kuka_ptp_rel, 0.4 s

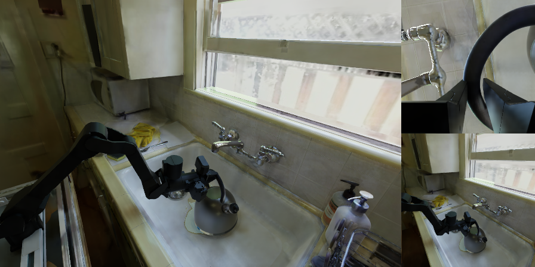R joints -17 139 66 67 -1 99, 563 -171 237, 95 -28 -9, -4 18 -98, 13. Camera 143 -533 704, 60 65 -46, 75 -66 5

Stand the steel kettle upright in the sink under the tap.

PTP_REL {A1 -0.40, A2 0.59, A3 0.21, A4 0.10, A5 -0.58, A6 0.14}
GRIP(0.0)
